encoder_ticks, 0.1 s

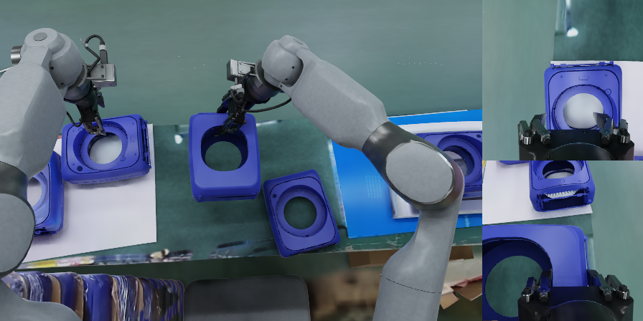R joints -133 -75 85 58 73 -20 -63, 589 54 124, -9 53 -85, 100 1 -9, 49. L joints 109 67 -46 -64 -62 8 68, 600 337 171, 6 4 -100, -99 -8 -6, 74. Camera 182 14 1045, 32 -2 -95, -5 -100 0
531,1198,3017,2705,2881,1825,1334,49,3288,2805,1522,1323,1339,2136,2821,74

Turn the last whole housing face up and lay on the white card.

503,1226,3042,2685,2940,1810,1305,7,3216,2746,1512,1235,1322,2125,2794,74
